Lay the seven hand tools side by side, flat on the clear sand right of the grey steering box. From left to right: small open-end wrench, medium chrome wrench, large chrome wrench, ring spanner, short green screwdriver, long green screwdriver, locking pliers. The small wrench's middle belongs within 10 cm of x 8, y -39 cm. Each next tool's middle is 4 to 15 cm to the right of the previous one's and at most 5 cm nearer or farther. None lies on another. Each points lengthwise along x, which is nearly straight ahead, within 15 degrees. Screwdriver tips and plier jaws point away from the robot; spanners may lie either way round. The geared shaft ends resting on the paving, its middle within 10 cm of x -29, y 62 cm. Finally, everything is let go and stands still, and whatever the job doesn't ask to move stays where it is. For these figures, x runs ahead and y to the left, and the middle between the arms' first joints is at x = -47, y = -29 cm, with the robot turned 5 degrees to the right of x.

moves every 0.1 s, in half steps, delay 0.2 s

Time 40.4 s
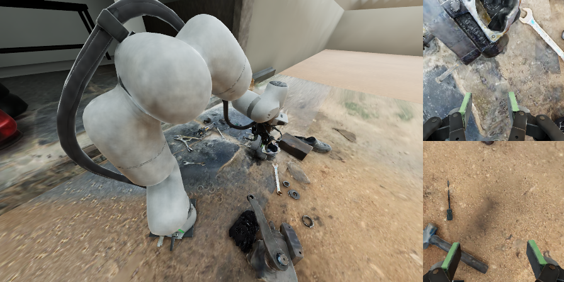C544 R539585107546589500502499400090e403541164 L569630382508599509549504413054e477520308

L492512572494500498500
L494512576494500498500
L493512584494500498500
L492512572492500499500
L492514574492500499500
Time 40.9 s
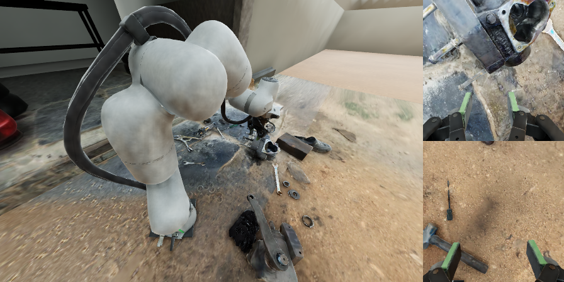C544 R539585107546589500502499400090e403541164 L567631398509599510551504414054e483522313

L490514575492500499500
L489514581492500499500
L489514565490502499500
L489514567490500499500
L488516569488500499500
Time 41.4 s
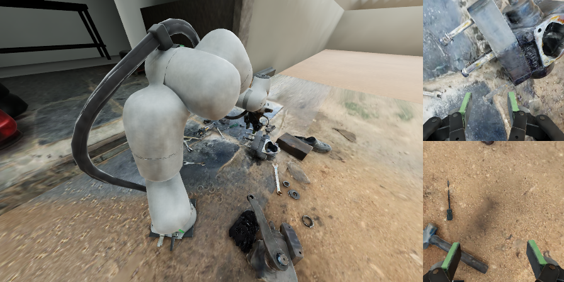C544 R539585107546589500502499400090e403541164 L565632412509599512554505416054e488525318

L488516577488500499500
L489514563488502499500
L489516567490502499500
L490518569490500499500
L488518577488500497500
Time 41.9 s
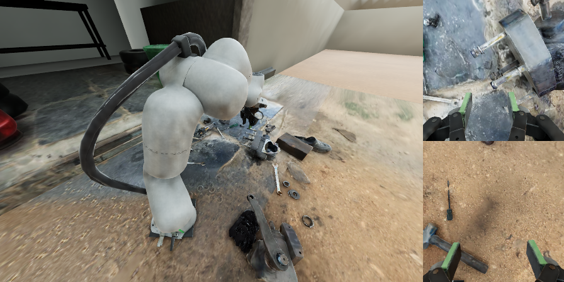C544 R539585107546589500502499400090e403541164 L563633427509599512556505417054e494530325

L489518565488500497500
L488520569488502497500
L490522571488502497500
L490522579488500497500
L493522566488502497500
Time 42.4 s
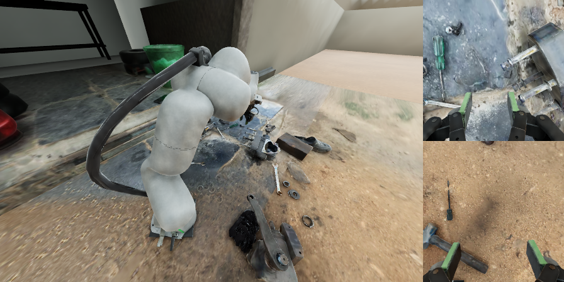C544 R539585107546589500502499400090e403541164 L559635444509599513559505419054e498538334

L491528567488502497500
L490532569488502495500
L490536577488502495500
L493532566489502493500
L493540566489504493500
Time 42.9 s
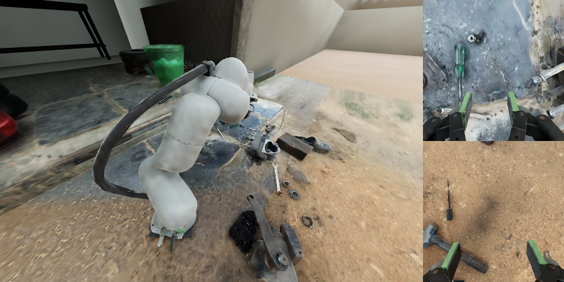C544 R539585107546589500502499400090e403541164 L556638457508599513560505421054e501546343

L493546566489504493500
L493548568489504493500
L493546560489504493500
L496548548489506493500
L499548534489506491500
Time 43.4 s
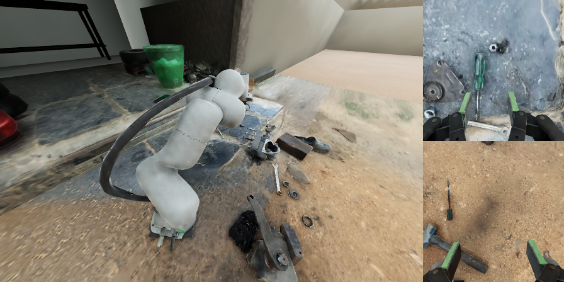C544 R539585107546589500502499400090e403541164 L553645471507599513562506421054e502559353

L502546522489506491500
L503540516489506491500
L501534510489506491500
L502528506489506491500
L500524502489506491500
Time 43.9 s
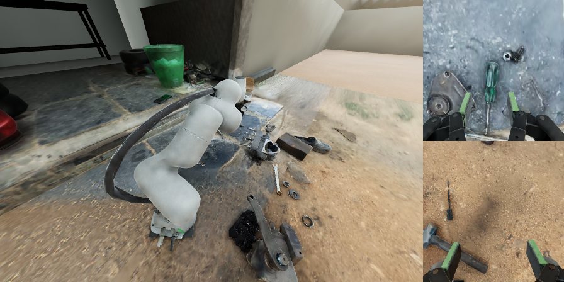C544 R539585107546589500502499400090e403541164 L553652477507599513561506421054e502568359

L498522502489504491500
L498522500489504491500
L498522500489504491500
L498518496489504491500
L498512494489504491500
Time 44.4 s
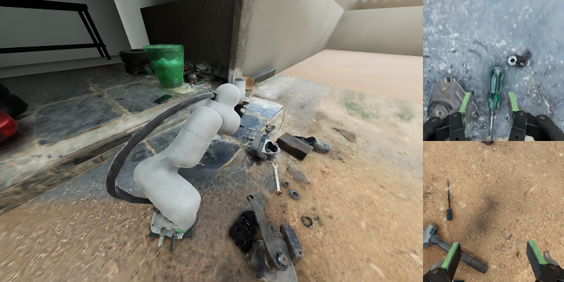C544 R539585107546589500502499400090e403541164 L553655479507599513561506421054e502572361

L499508490489504491500
L499506488487504491500
L497506488487504491500
L497506488487504491500
L496506494491504491500
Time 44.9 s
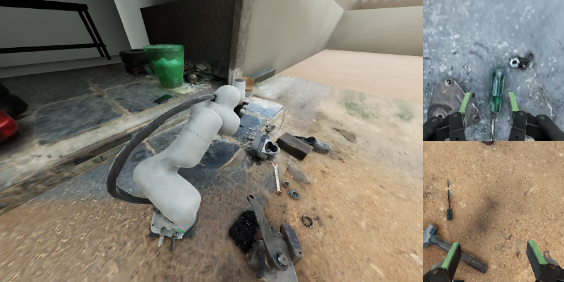C544 R539585107546589500502499400090e403541164 L553656479508599511561504421054e501574362

L498504496494502494500
L500502496
L504500496
L504500496
hold
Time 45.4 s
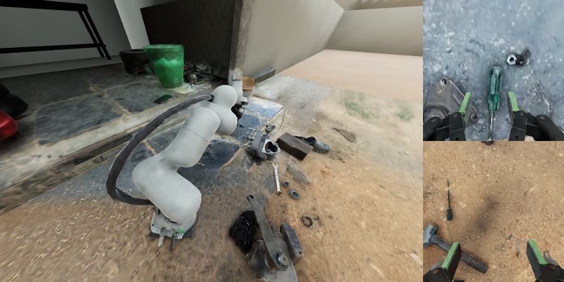C544 R539585107546589500502499400090e403541164 L552656479512599508560499420054e500575363

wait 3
L498510496500504502500
L498520494500508502500
L498534494502512502500
L500544494502516502500
L500544496502512500500
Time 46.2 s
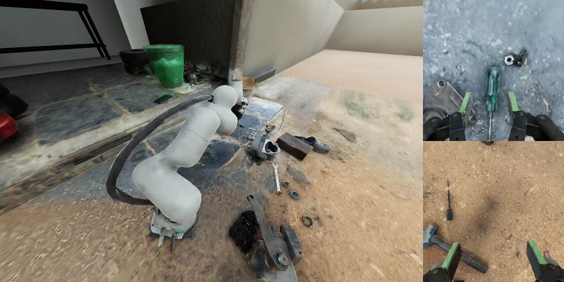C544 R539585107546589500502499400090e403541164 L552658478512599507557499418054e500576363

L500542500502508500500
L500534504
L499528508
L501520510506500496500
L501516510506500496500
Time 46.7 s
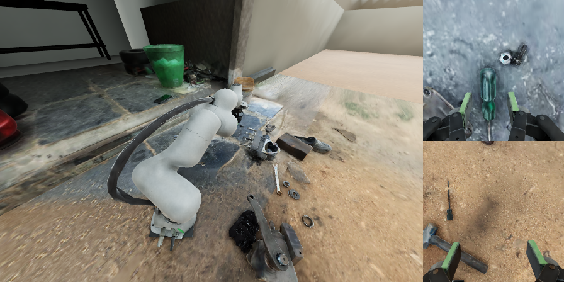C544 R539585107546589500502499400090e403541164 L552665476511599504553498415054e500578364

L501514508506500496500
L500512506
L500512506
L500510506
L500508506504500498494
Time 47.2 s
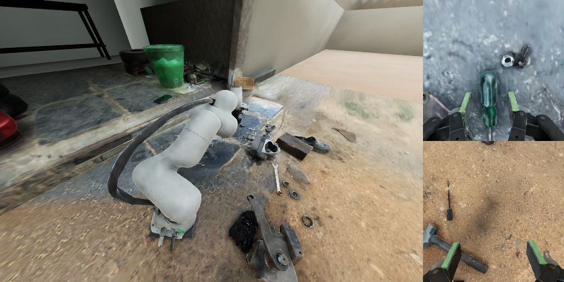C544 R539585107546589500502499400090e403541164 L553668477511599506553499415054e501579364

L500508506504500498494
L500506506504500498489
L500504506504500496494
L502504506504500496489
L502504506504500496494
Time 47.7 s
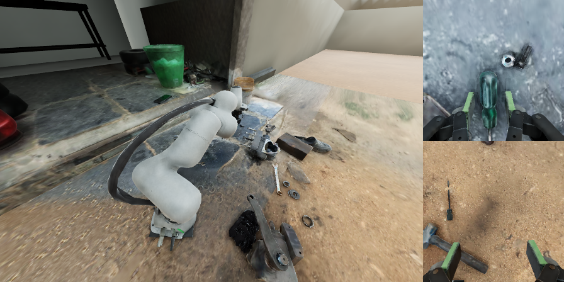C544 R539585107546589500502499400090e403541164 L552668477511599505553499415041e501579364

L500502504502500498488
L498500500500500498493
L498498500500500500489
L498496500500500500494
L498496498500500500470
